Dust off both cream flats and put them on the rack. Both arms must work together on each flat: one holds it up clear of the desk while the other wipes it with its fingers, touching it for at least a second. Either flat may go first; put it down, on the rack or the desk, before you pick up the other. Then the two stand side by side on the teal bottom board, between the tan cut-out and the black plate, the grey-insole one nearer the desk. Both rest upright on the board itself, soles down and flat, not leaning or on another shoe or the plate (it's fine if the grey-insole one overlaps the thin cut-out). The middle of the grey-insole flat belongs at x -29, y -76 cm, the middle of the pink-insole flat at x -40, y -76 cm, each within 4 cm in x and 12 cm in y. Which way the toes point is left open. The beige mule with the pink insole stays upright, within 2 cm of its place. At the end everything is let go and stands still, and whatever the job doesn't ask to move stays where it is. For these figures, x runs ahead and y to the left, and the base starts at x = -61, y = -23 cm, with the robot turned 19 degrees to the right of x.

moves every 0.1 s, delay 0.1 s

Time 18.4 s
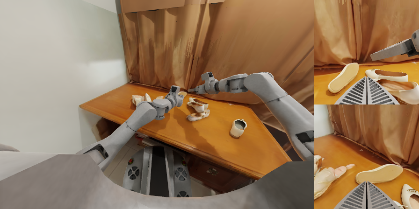C533 R571577419467547582593501537000e616567282 L552580401555522581583497444000e437585292 E500533

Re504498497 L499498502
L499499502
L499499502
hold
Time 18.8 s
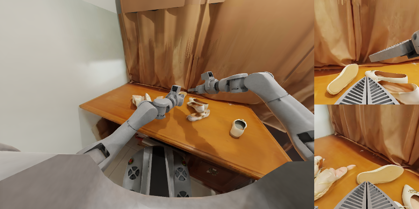C533 R571576419466547582593501537000e616566282 L552579402555521581583498444000e438585292 E500533

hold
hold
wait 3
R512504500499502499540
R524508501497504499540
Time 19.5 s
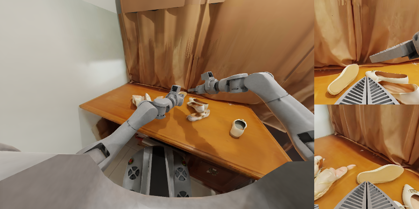C533 R572576418467547582593502537006e616566281 L552579402555521581583498444000e438584293 E500533

R542514502494507498532
R554515503493509498510
R560513504493510498500e512482500
R562513504493510498500e513480500
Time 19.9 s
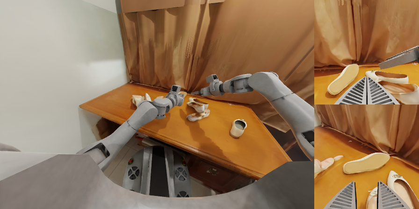C533 R588584418475555580596503528043e618563281 L552579402555521581583498444000e438584293 E500533

R564513504494509497500
R562512504495507498500
R556512503496506498500
R551508504498505499500
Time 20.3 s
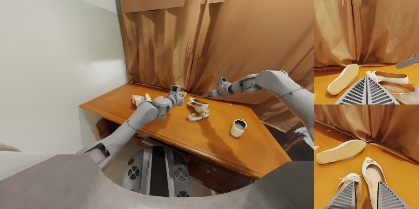C533 R611591419486563576599502517043e622557281 L552579402555521581583498444000e438584293 E500533

R538504504
R529502503499502499500
R515498502
R505495502
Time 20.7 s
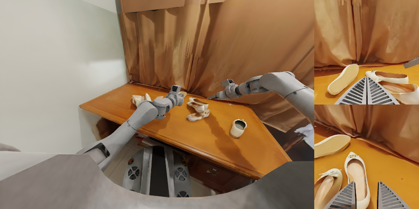C533 R624595419489565575599502513043e624554281 L552579402555521581583498444000e438584293 E500533

R502497501
R501499500
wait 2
R498504510502498500500
R495510520503497500500
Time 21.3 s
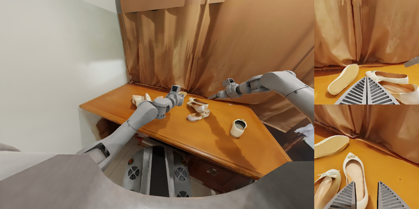C533 R626594420489565575599501513043e623554282 L552579402555521581583498444000e438584293 E500533

R489515532504496501500
R486516541505494502500
R485517540505494503500
R487515536505496502500
